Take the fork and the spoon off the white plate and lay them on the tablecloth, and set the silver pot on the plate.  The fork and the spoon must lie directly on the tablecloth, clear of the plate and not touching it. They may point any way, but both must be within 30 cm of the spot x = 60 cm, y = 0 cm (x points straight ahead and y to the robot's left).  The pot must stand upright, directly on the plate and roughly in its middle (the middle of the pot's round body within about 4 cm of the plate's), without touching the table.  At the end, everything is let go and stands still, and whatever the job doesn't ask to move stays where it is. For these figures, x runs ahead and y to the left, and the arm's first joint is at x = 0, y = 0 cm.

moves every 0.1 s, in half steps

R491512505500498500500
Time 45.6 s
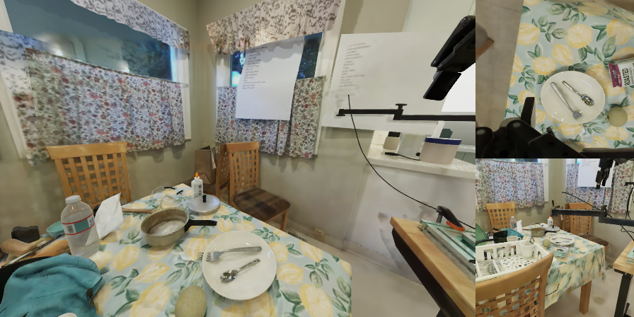C515 R573495302491597523463518409088e699423279

R481524511498494498500
R464546519498490498494
R449562529496486497494
R454556530496486497500
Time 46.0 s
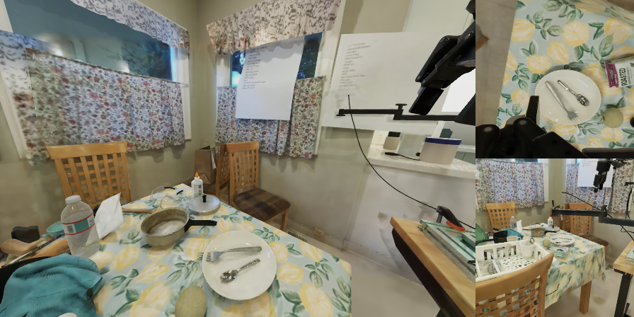C515 R569501303490597521466517407082e694421280

R448560537497486494496
R445562541497484494500
R439566544497482494500
R437572544497482494495
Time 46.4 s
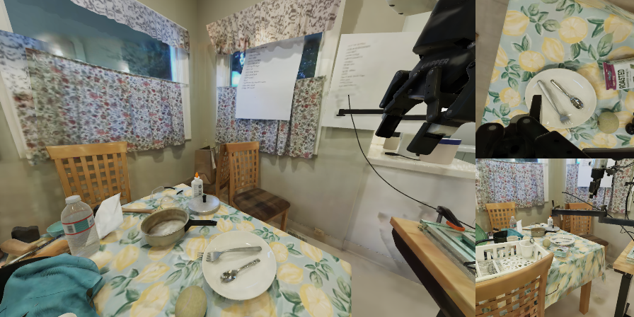C515 R562511307491598518472515405077e684416283

R433574545497482494495
R433572543497480494500
R429570544495480495495
R427570544495480495495
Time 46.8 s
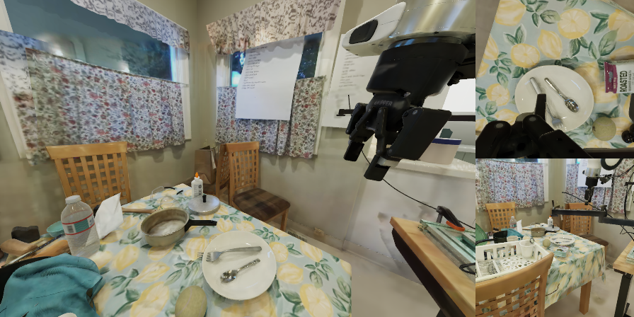C515 R555522312492599515480513403069e670412288

R427568546495482495500
R425570546497480494494
R425572544497480494494
R425572544495480495500
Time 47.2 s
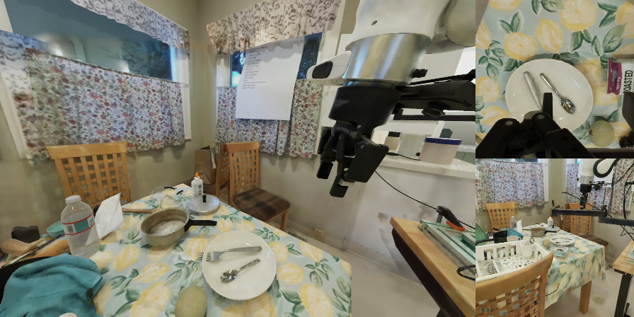C515 R547532317493599512489511401061e655412294

R425574544495480495496
R423574546495480495500
R423572546495482495500
R423574544496482497495
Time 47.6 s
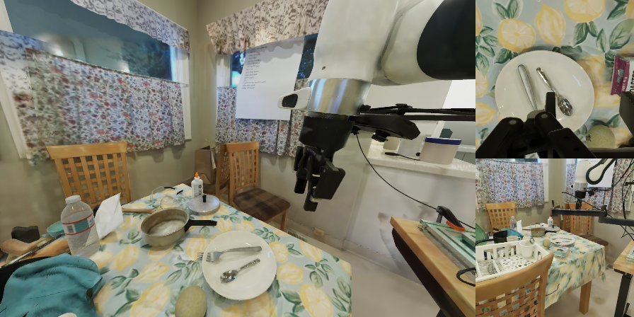C515 R539542321495599509496509400057e641413301

R421574545496480497495
R423574544498480496500
R423574546498480496495
R421576547498480496495
